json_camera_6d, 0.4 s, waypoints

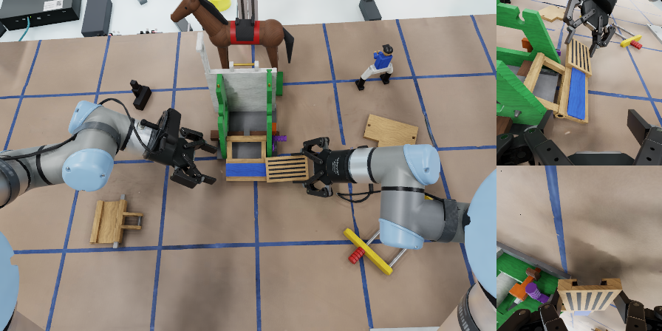R 122 6 816, -66 3 75, 8 100 3, 64. L -80 2 784, 84 31 45, 1 81 -59, 87. Camera 791, -5 -40 -91
{"right": {"position": [0.122, 0.006, 0.816], "rotation": [0.744, -0.076, 0.663, 0.076, 0.997, 0.029], "gripper": 0.064}, "left": {"position": [-0.080, 0.002, 0.784], "rotation": [0.546, -0.496, -0.675, 0.010, 0.810, -0.587], "gripper": 0.087}}

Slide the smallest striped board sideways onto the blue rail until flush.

{"right": {"position": [0.119, 0.011, 0.816], "rotation": [0.748, -0.038, 0.663, 0.027, 0.999, 0.027], "gripper": 0.025}, "left": {"position": [-0.080, 0.002, 0.785], "rotation": [0.545, -0.496, -0.675, 0.010, 0.809, -0.587], "gripper": 0.088}}
